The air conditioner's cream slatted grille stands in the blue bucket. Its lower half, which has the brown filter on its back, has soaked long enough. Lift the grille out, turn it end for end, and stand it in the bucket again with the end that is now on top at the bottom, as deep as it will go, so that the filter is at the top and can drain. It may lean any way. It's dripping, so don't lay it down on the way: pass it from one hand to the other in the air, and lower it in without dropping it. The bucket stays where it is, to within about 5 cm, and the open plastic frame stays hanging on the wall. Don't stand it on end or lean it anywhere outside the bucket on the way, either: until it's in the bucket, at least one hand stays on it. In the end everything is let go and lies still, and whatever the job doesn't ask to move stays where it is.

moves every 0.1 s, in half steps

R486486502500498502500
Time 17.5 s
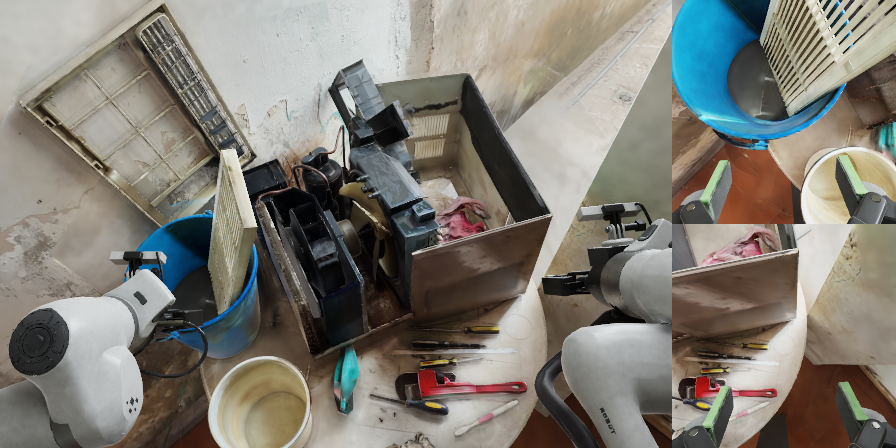C556 R590691340499587550600496508091e585651189 L413697331498589546600502501091e435649183

R471474502497498504500
R438452507497496508500
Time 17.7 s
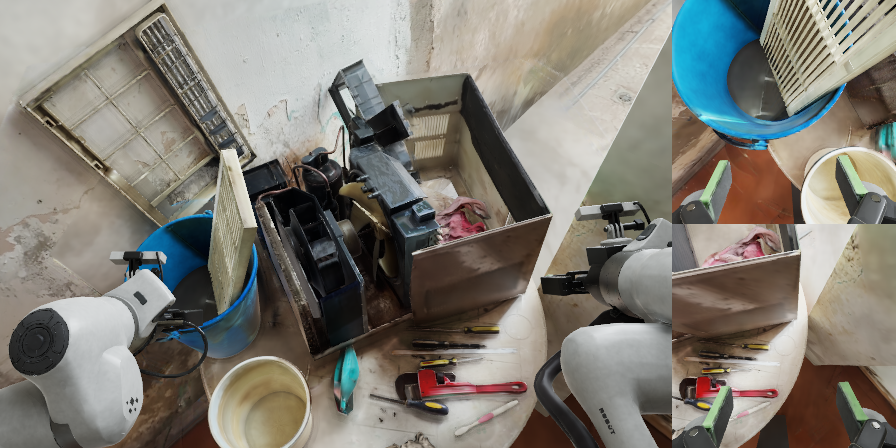C556 R589690341499586551600496509091e585651189 L413697331498589546600502501091e435649183

R412432509494494511500
R376418516490492513500
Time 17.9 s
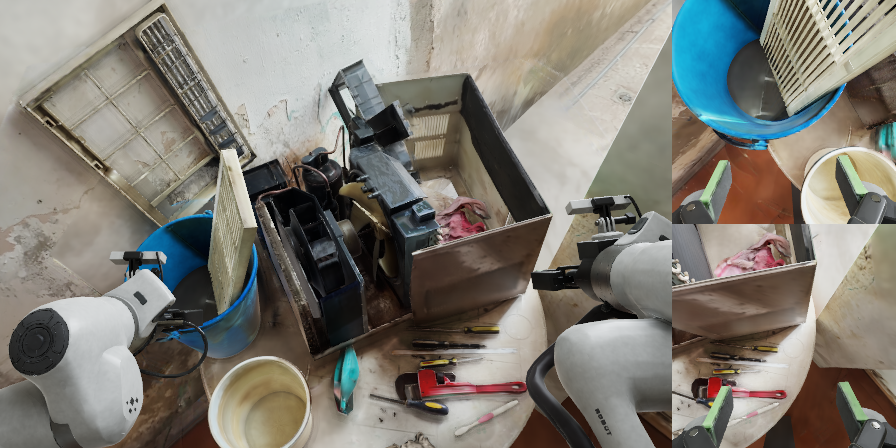C556 R585687341497586551599498510091e586650190 L413697331498589546600502501091e435649183

R353410523488492514500
R336414530485492516500
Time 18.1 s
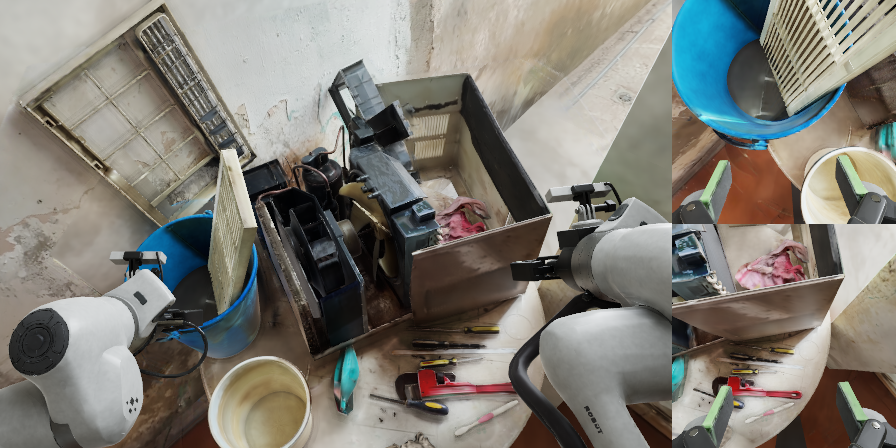C556 R572679343492586550599502513091e588647193 L413697331498589546600502501091e435649183

R329420537485492516500
R326432543484492516500
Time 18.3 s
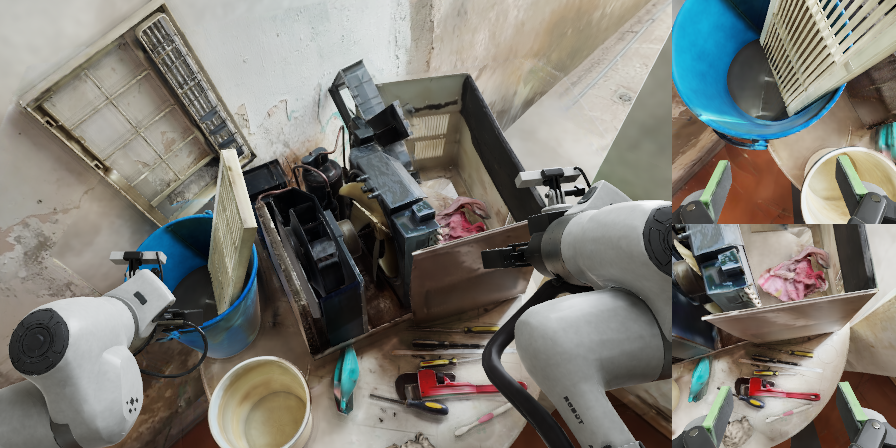C556 R562675344488586549599505515091e589644196 L413697331498589546600502501091e435649183

R325440547484492514500
R323448549484492514500
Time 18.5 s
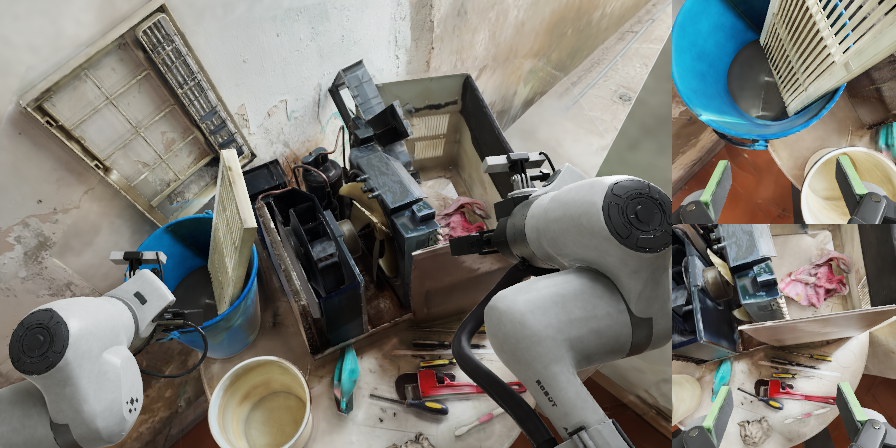C556 R550670347484587547598509517091e589639202 L413697331498589546600502501091e435649183

R321452550484494514500
R318458552484494514500
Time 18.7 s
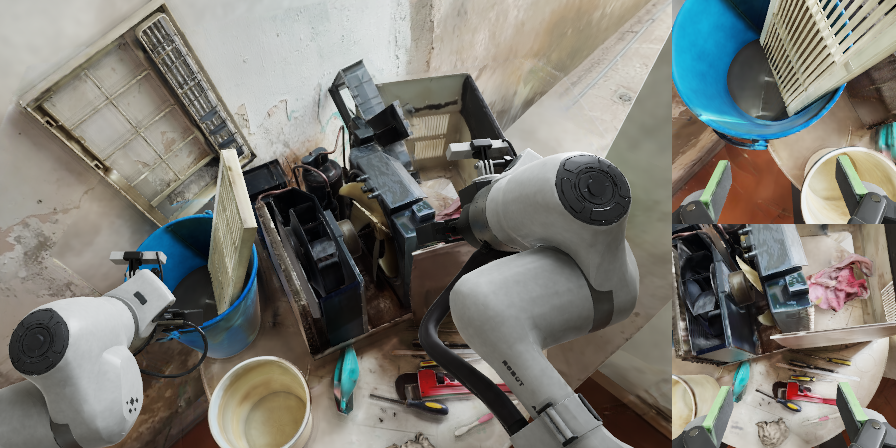C556 R533667351480588544597513520091e587633211 L413697331498589546600502501091e435649183

R316460556486494514500
R314466557486492514500
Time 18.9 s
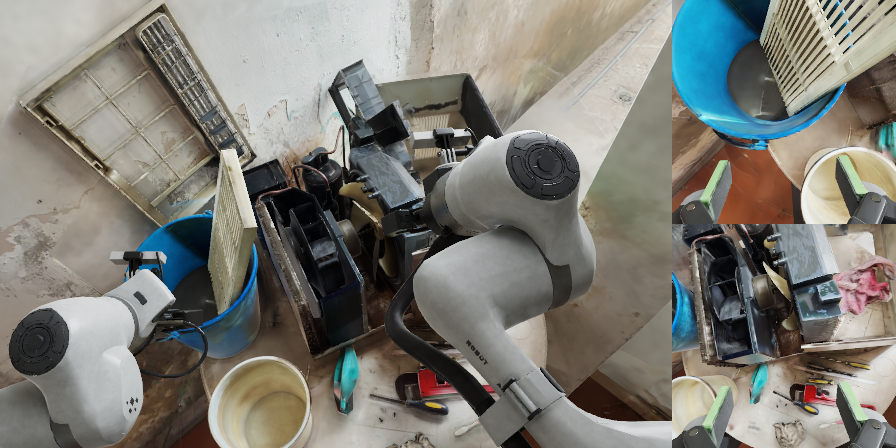C556 R524665353477588542597515521091e585630217 L413697331498589546600502501091e435649183

R313468561487492516500
R310474565487492516500
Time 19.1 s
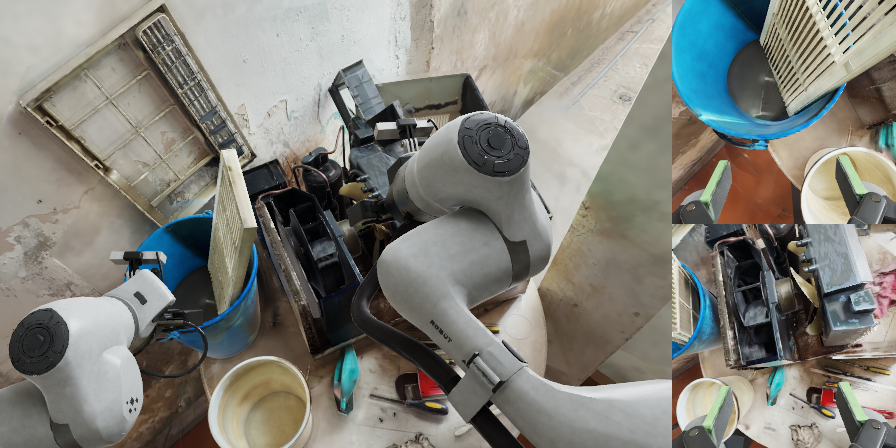C556 R507663357473588538595519523091e581626228 L413697331498589546600502501091e435649183

R308476569489494517500
R306482570489494519500
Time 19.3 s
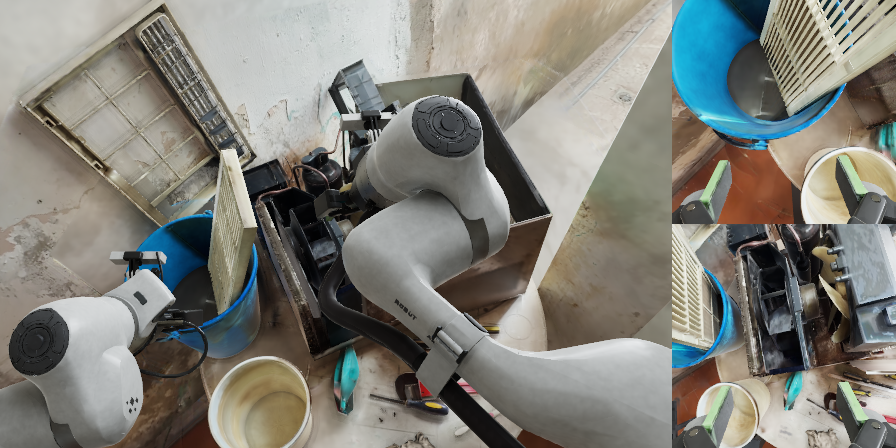C556 R494662361469588536594523525091e578624237 L413697331498589546600502501091e435649183

R306488570489492519500
R309494573489492517500
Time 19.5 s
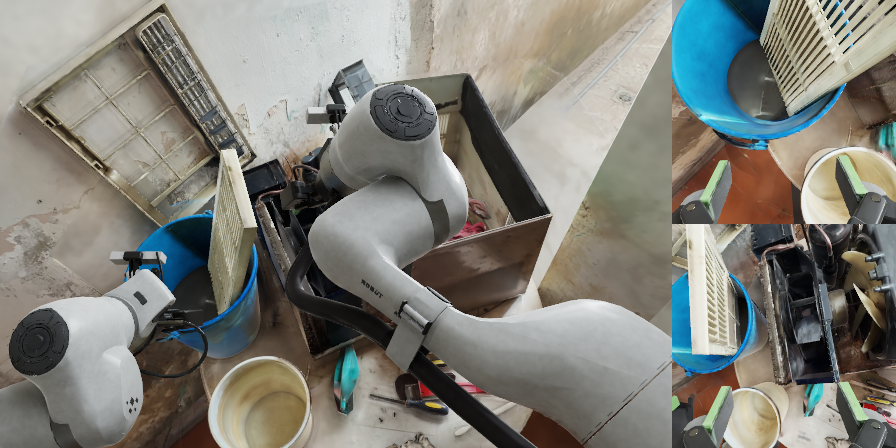C556 R483662363466588533593527526091e575623245 L413697331498589546600502501091e435649183

R311500575489492517500
R330504572492494515500
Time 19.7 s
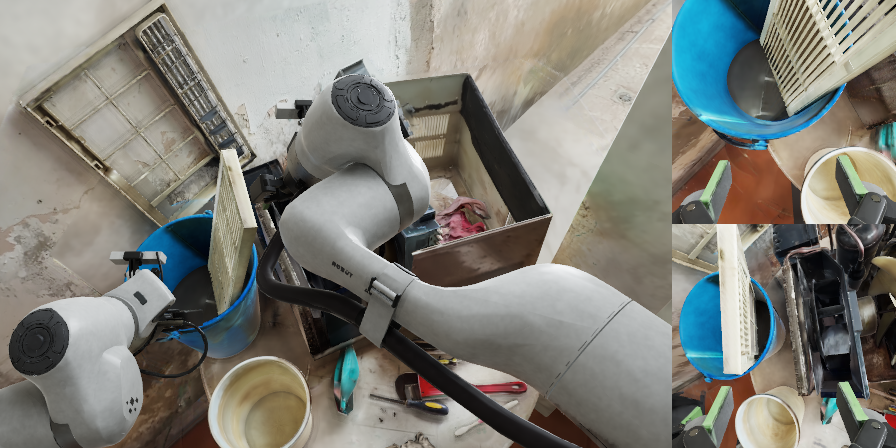C556 R467664368461587530591531528091e570624258 L413697331498589546600502501091e435649183

R347506566492494515500
R381504555494496513500
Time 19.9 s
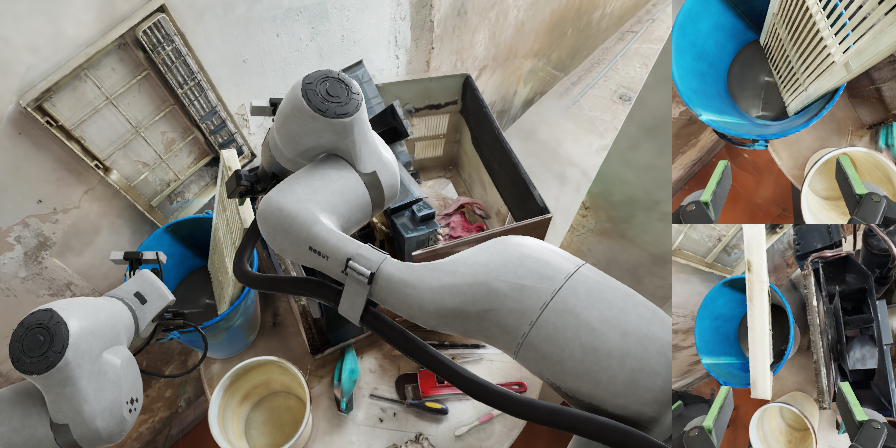C556 R457665371457586527589535529091e567626268 L413697331498589546600502501091e435649183

R406500545497498510500
R442492534499500508500
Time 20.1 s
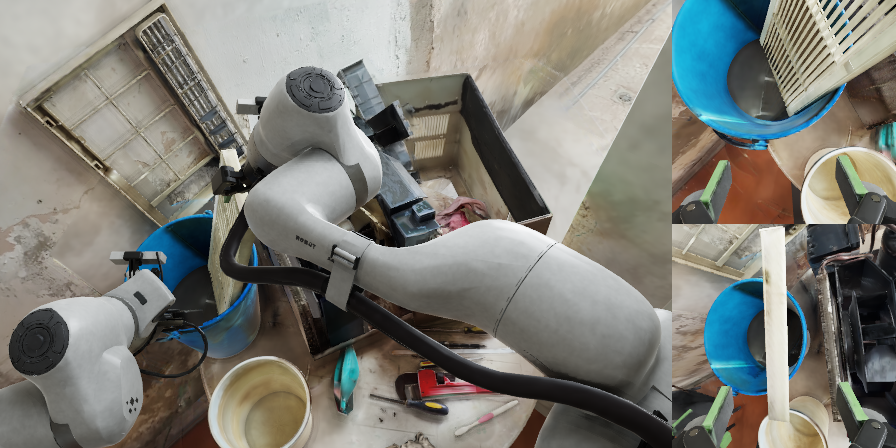C556 R452667374456586525588537530091e564628273 L413697331498589546600502501091e435649183

R467486521
R482484515
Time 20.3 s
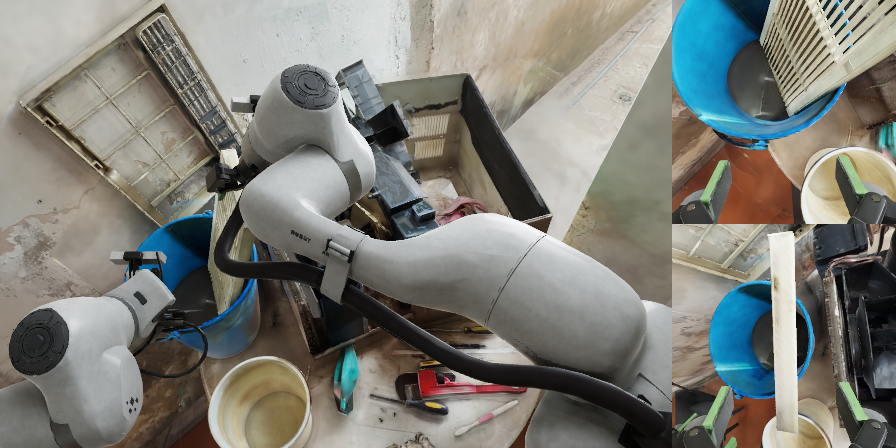C556 R448667375454585524587538530091e563629276 L413697331498589546600502501091e435649183

R490484511
R491486507
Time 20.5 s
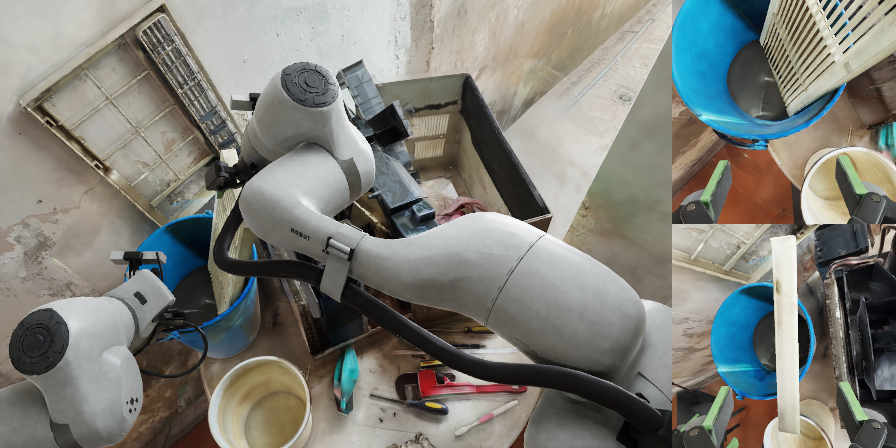C556 R448666376454585524587539530091e563629276 L413697331498589546600502501091e435649183

R493490507
R493494505
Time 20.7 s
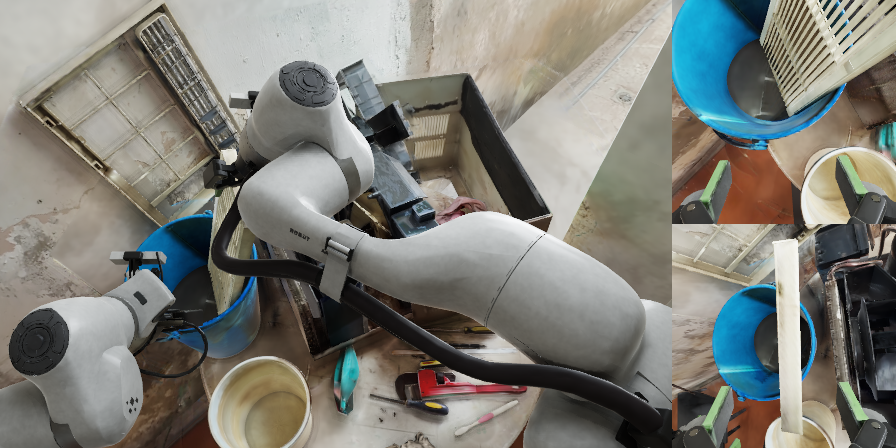C556 R448665376453585525587539530091e563630276 L413697331498589546600502501091e435649183

R495498505
hold
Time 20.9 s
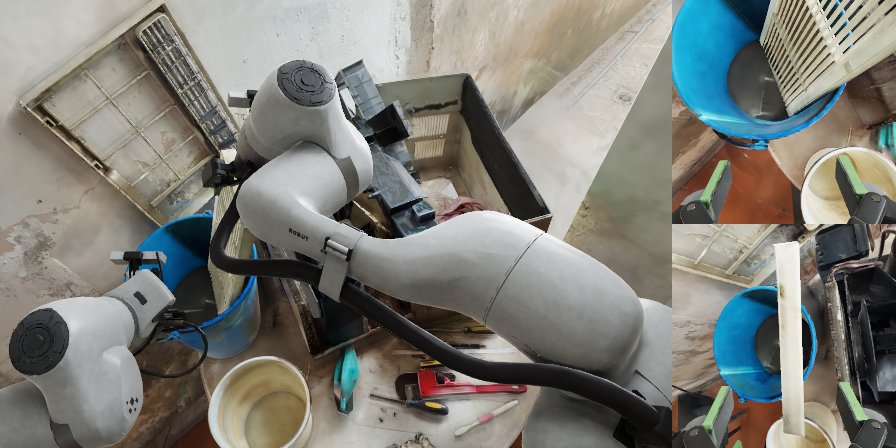C556 R447665376454585526587539529091e562630277 L413697331498589546600502501091e435649183

hold
hold
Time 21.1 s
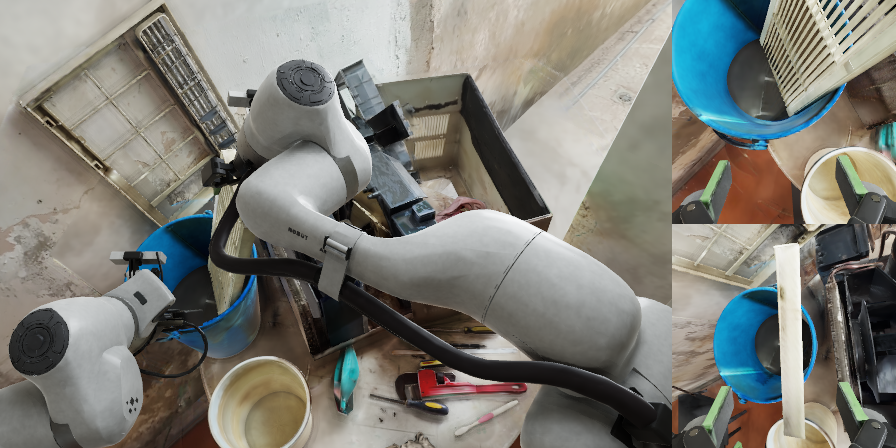C556 R447665377453585526587539529091e562630277 L413697331498589546600502501091e435649183

hold
R503500496
R503500496
R503500496
R505500497
R504500499
R504500499
R504500499
R504500499
R504500499
R504500499
R504500499
R504500499
R505500497
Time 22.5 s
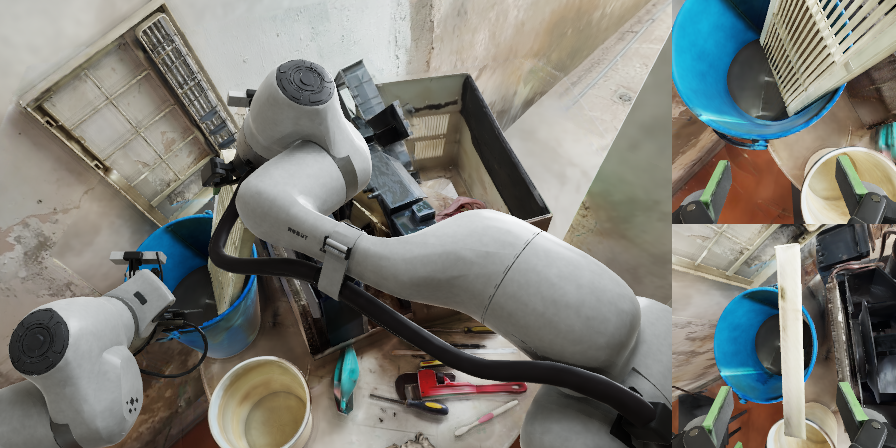C556 R447665377453585526587539529091e562630277 L413697331498589546600502501091e435649183

R497516504500500498484
R491532509500500498484
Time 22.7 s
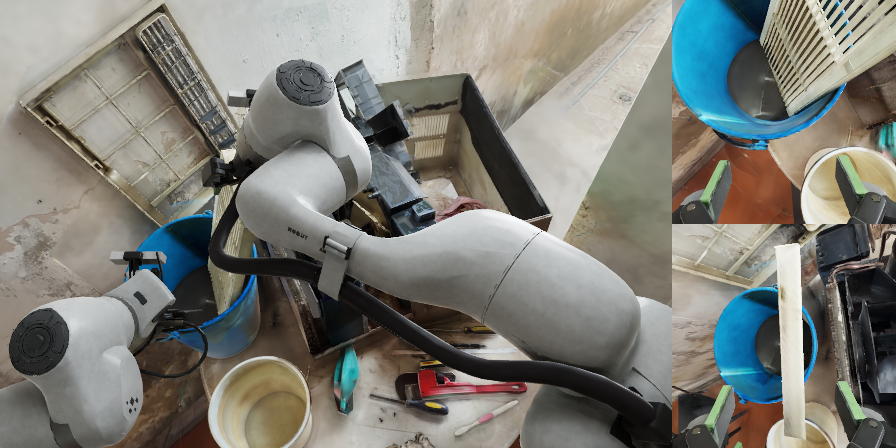C556 R447665377454585526587539529084e562630278 L413697331498589546600502501091e435649183

R477562519500500498486
R462590527
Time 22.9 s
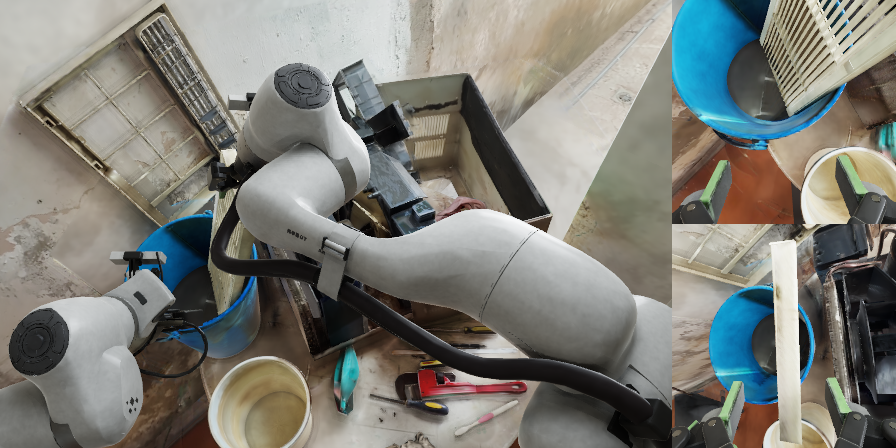C556 R447669377455586525588538529075e561631279 L413697331498589546600502501091e435649183

R455590530
R457578530504502503500
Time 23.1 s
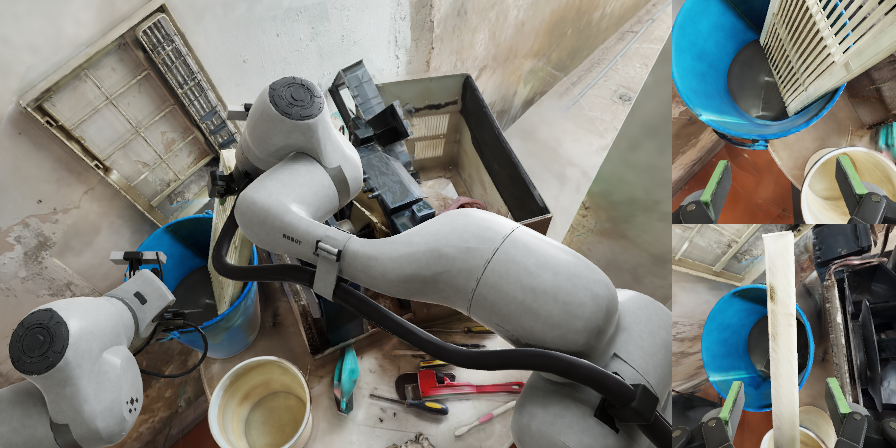C556 R444676379456586525588537529075e560632281 L413697331498589546600502501091e435649183

R466554525
R473534518
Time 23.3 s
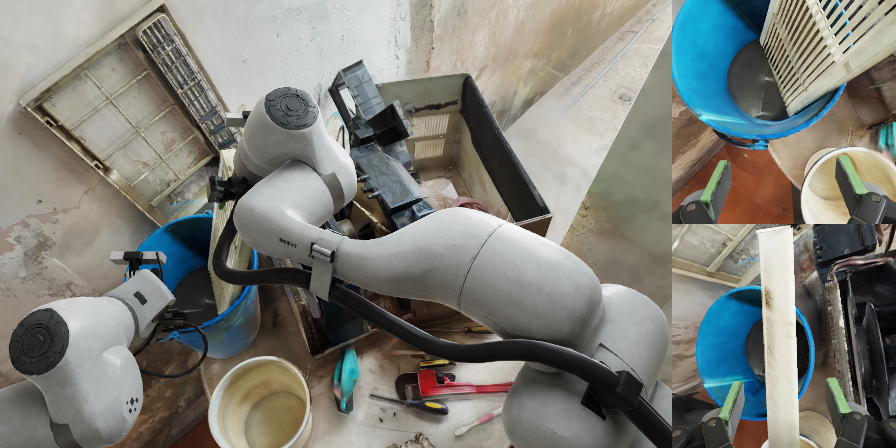C556 R442680380456586525588537529075e559633283 L413697331498589546600502501091e435649183

R482518513
R486508510
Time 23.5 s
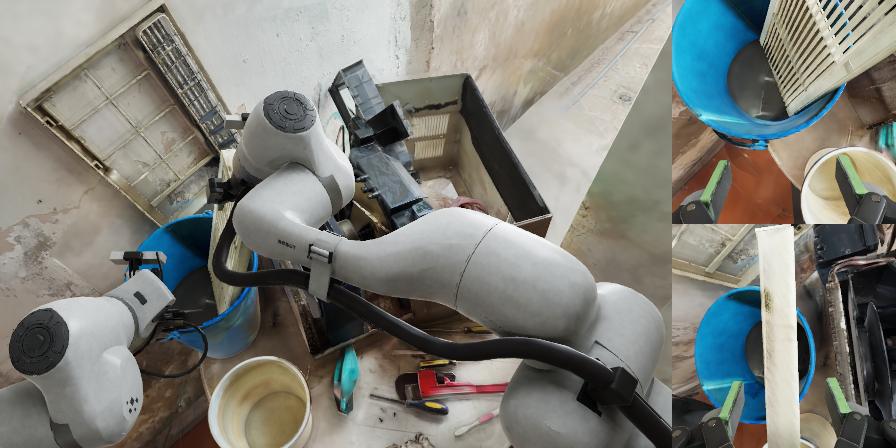C556 R442681381456586525588537529075e558634284 L413697331498589546600502501091e435649183

R489506508
R489506508
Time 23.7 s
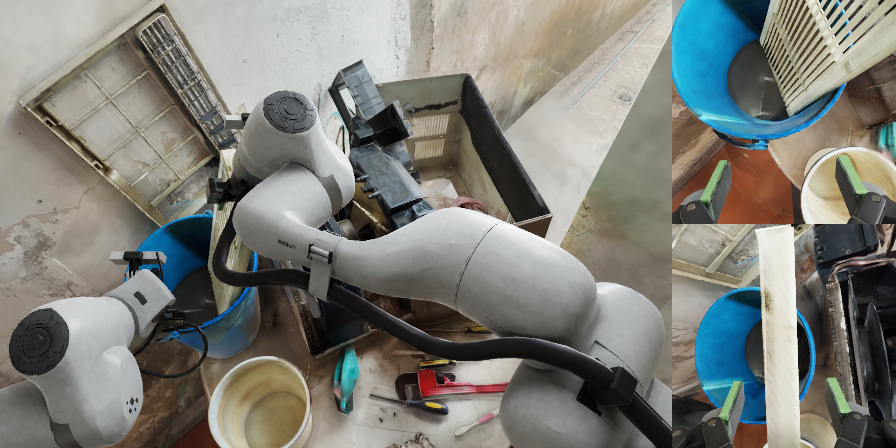C556 R442681381456586525588537529075e558634284 L413697331498589546600502501091e435649183

R489506508
R491508507
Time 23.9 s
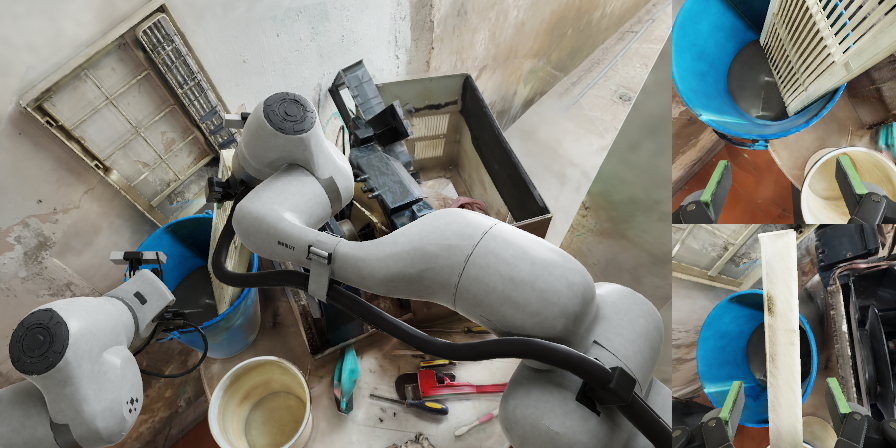C556 R441681381455585526588537529075e558634284 L413697331498589546600502501091e435649183

R493508503
R496504501
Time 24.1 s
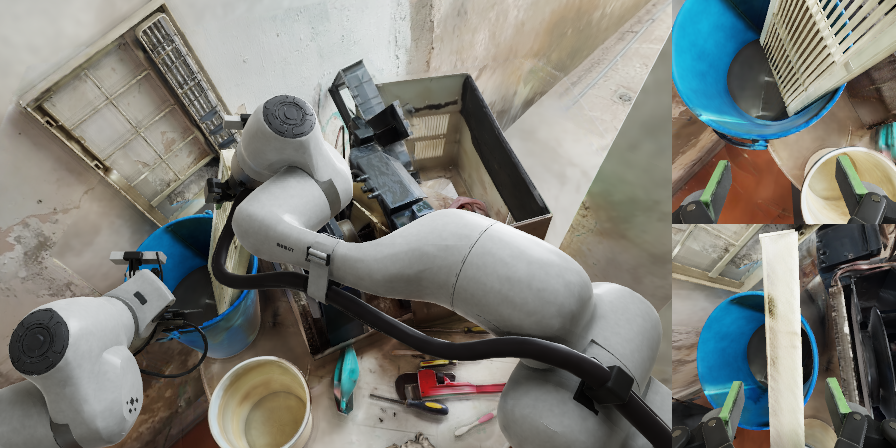C556 R440681382455585527588538529075e558634284 L413697331498589546600502501091e435649183

hold
hold
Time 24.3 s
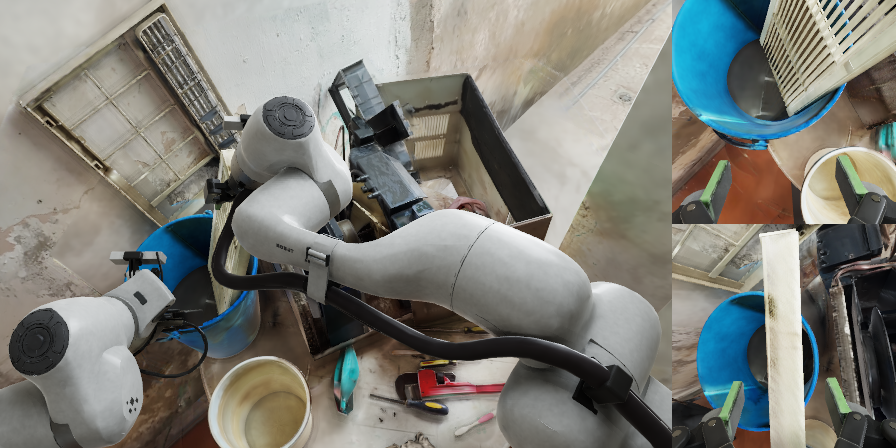C556 R440682382455585527588538529075e558634284 L413697331498589546600502501091e435649183

hold
hold
R502498500500500500460
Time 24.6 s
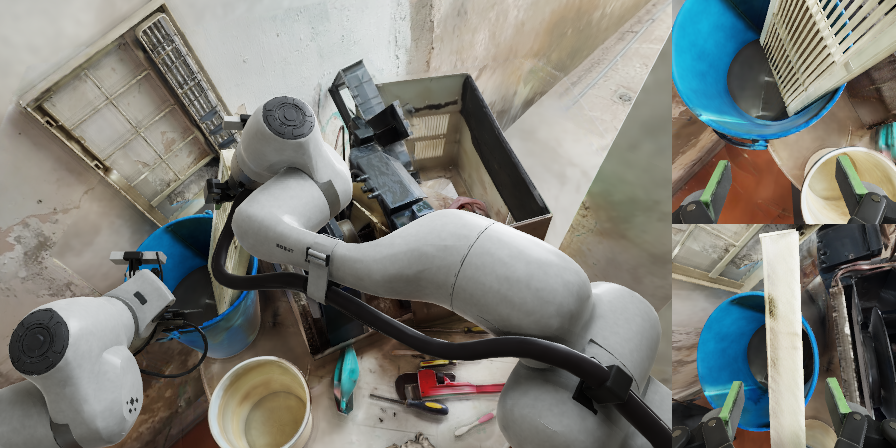C556 R440682382455585527588538529074e558634284 L413697331498589546600502501091e435649183

R502498500500500500460
R502498500500500500460
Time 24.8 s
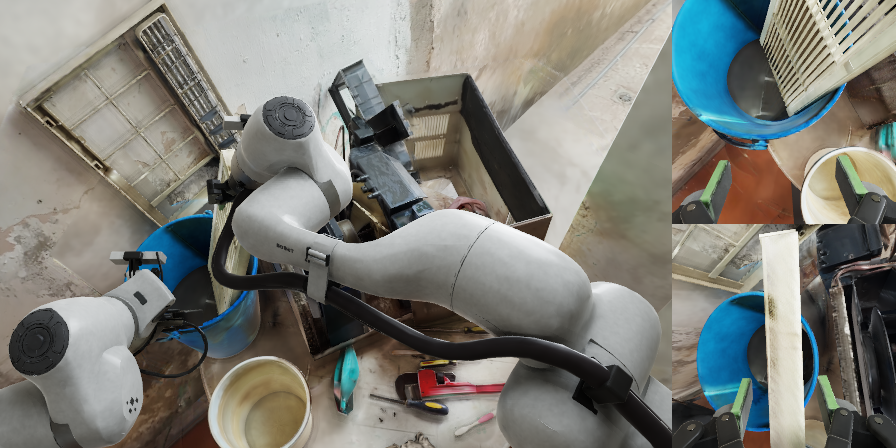C556 R440682382455585527588538529056e558634284 L413697331498589546600502501091e435649183

R502498500500500500460
R502498500500500500460
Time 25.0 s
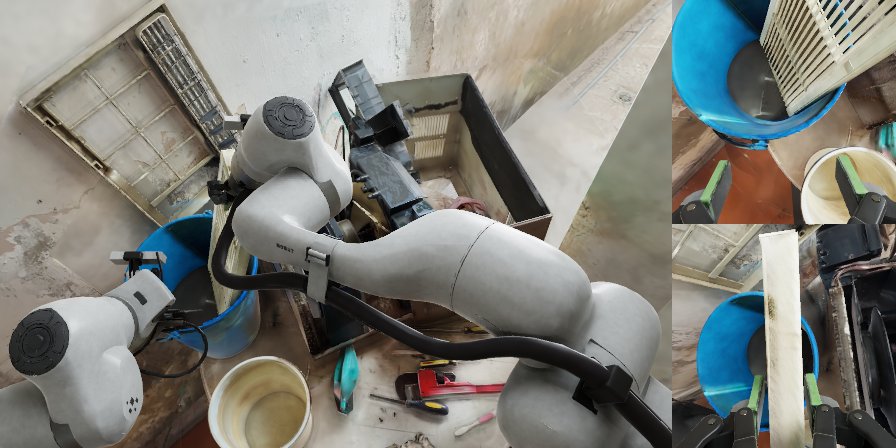C556 R440682382455585527588538529035e558634284 L413697331498589546600502501091e435649183

R502498500500500500460
R500498500500500500471
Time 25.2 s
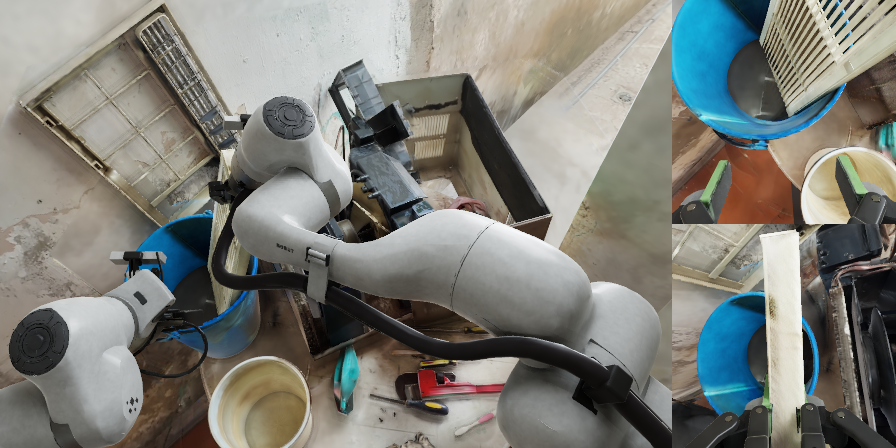C556 R440682382455585527588538529021e558634284 L413697331498589546600502501091e435649183

R502498498500500500480
R502498498500500500480
R502498498500500500480
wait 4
R502484500
R502470500
R506436501
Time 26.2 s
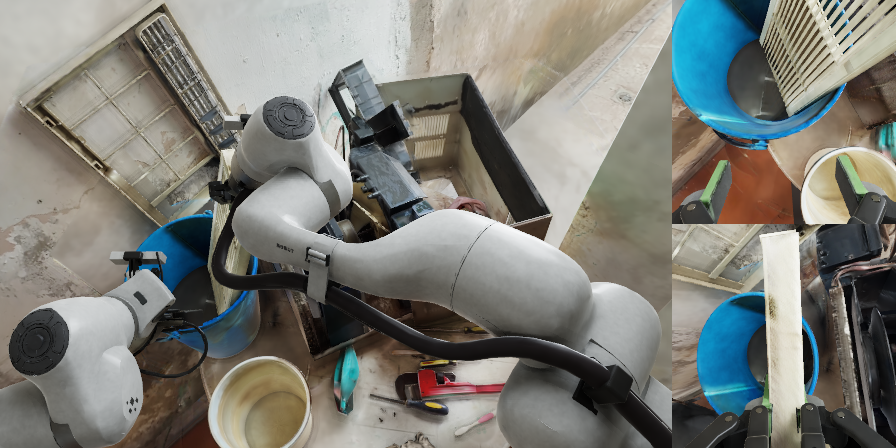C556 R440682382455585527588538529021e558634284 L413697331498589546600502501091e435649183

R508402503
R521354505498500502490 L498494498499500494500
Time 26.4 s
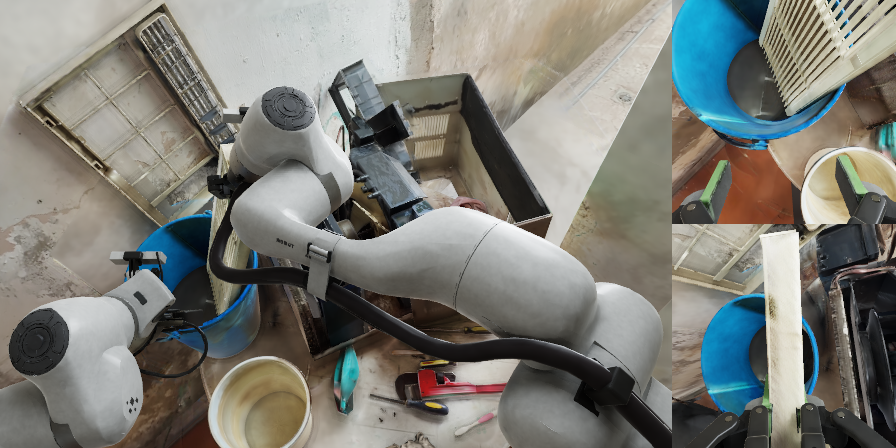C556 R441675382455585527588538529021e558634284 L413697331498589546600502501091e435649183

R535322509497502506490 L497486495500500488500
R561314513494506513490 L493470491500502476500
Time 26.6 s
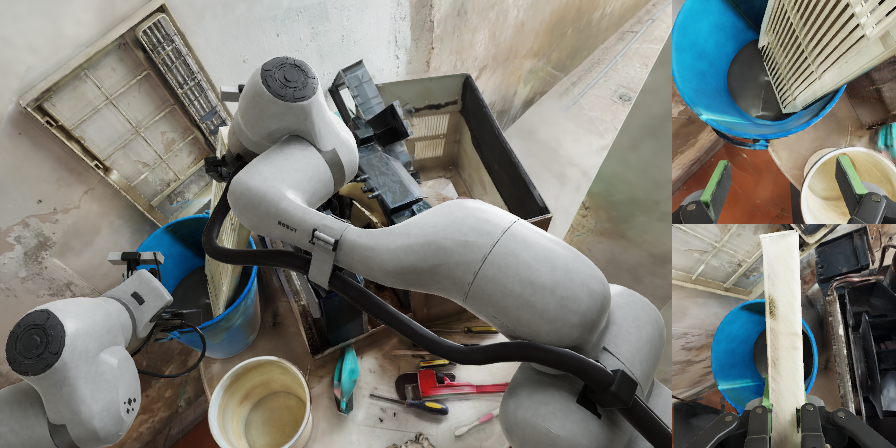C556 R444663383455585528588538528021e559633283 L412697331500589546600499502091e434649183

R581318514491508521490 L494456487497504463500
R606338508487510530490 L496434485497506449500
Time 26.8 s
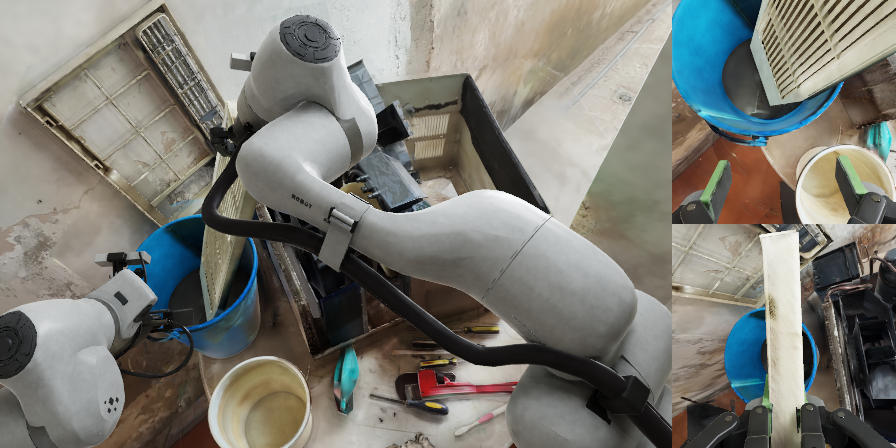C556 R451650385452582529587543524021e561632282 L411694329507589546600491503091e433649183

R625356500489510533490 L498420490497508439500
R643382489489508535490 L500412498498508433500
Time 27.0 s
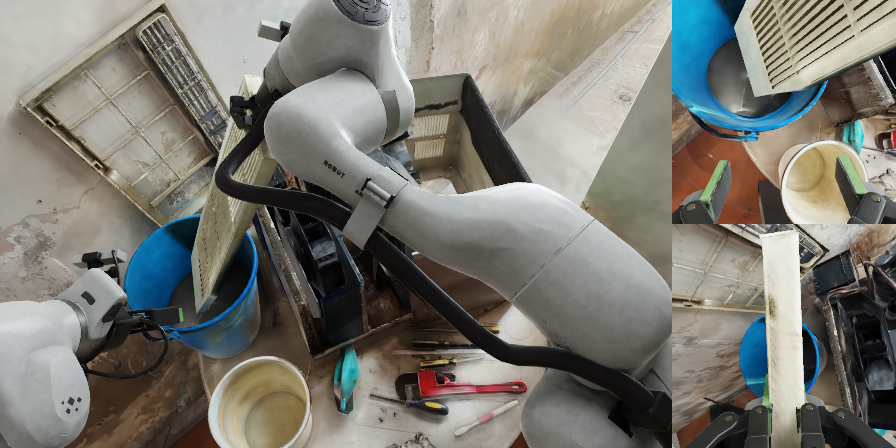C556 R458641386447580529585549521021e564630280 L410690328517587546598480502091e430649182

R659404475490510537490 L501408506496510431500
R670438458490510539490 L502410514494510430500
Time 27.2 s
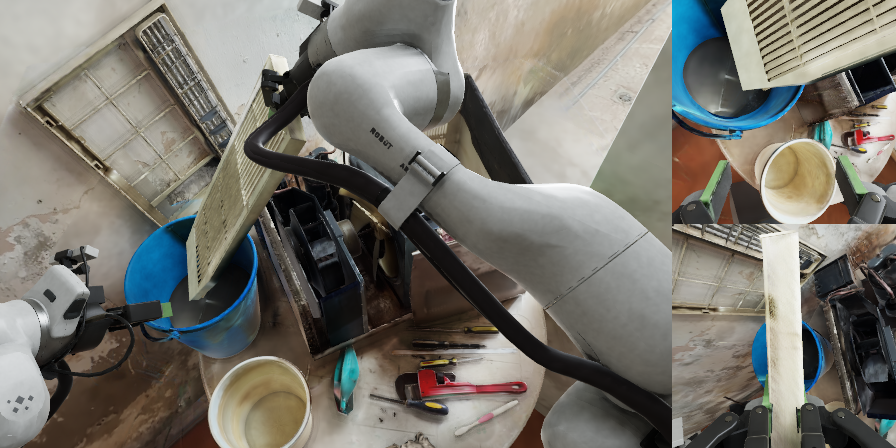C556 R469632387440575529580557517021e569627274 L410684327532582547593463501091e425649183

R678462445492512539490 L503412523494510430500
R680498434494514542490 L504414531494510432500
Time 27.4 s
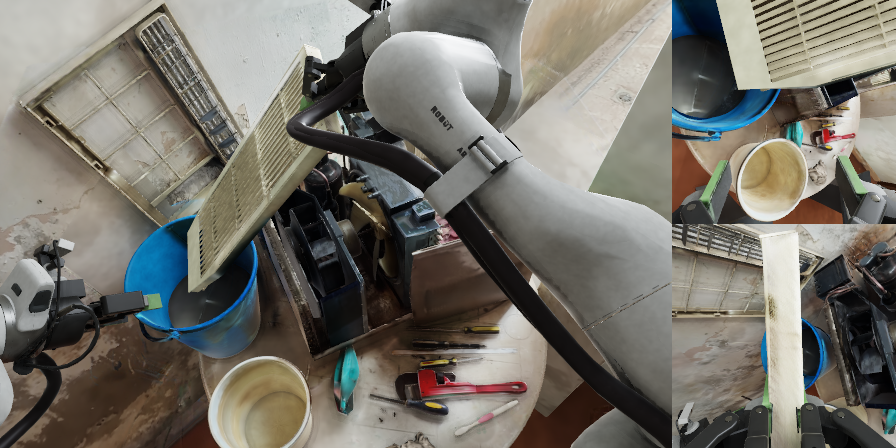C556 R483628386434569529574566512021e573625264 L411678327547575546584446500091e420647185

R677522423496516542490 L507416535494510432500
R671542412497516546490 L510418540494510432500
